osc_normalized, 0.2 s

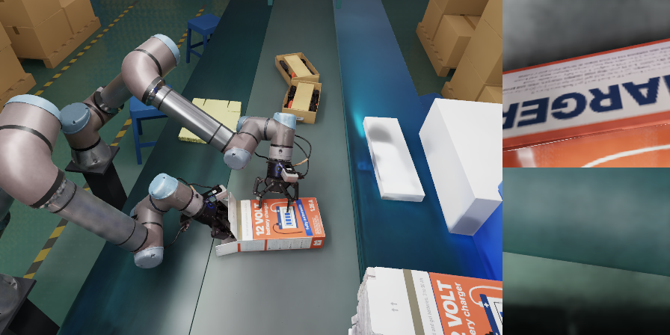R 643 36 20, 65 13 -75, -19 98 0, 50. L 771 90 71, -3 -64 -77, 100 -4 0, 87. Camera 789 -594 961, -10 70 -71, 99 14 0

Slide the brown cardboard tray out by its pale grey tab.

[-0.074, -0.017, 0.001, 0.000, 0.000, 0.000, 0.79, 0.000, 0.000, 0.000, 0.000, 0.000, 0.000, -1.00]
